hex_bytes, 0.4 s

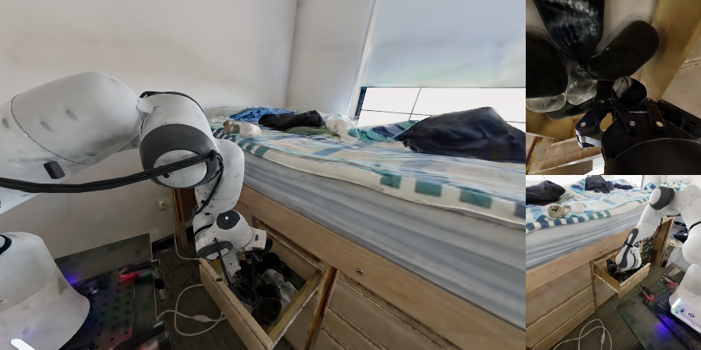R 2 637 586, 25 87 42, -59 -20 78, 47. Camera 120, 2 39 92, 100 -6 0

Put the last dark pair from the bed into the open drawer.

7F47E09857E67FB81DE7E
